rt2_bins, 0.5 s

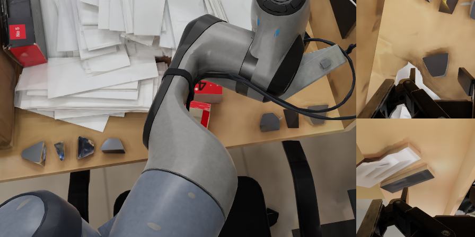R 353 -506 403, 51 -1 -86, -1 100 -2, 87. L 357 -240 75, 12 -20 -97, -37 90 -23, 64. Camera 6 -11 861, 32 0 -95, -13 -99 -5

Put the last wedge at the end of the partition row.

0 128 128 128 128 128 128 0 128 128 128 128 128 128 72
